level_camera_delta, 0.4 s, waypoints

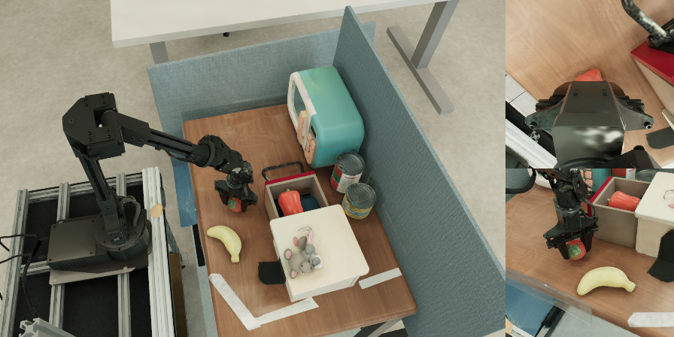R -36 774 421, -1 100 0, 92 1 -40, 38. Camera 801, 0 83 55, 100 0 0

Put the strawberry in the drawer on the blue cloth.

R500455501499499499484
